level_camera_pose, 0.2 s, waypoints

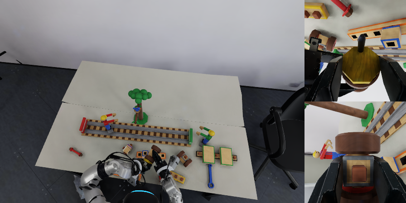R 28 953 240, -39 26 89, 33 94 -13, 31. L -13 958 195, 51 79 34, -79 28 54, 43. Camera 1073, 1 87 49, 100 -1 0
R507738310461526589533594487031 L497740299551579534421528554043

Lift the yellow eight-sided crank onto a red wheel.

R504739309458526587534594489000 L497738300551578537420528553000
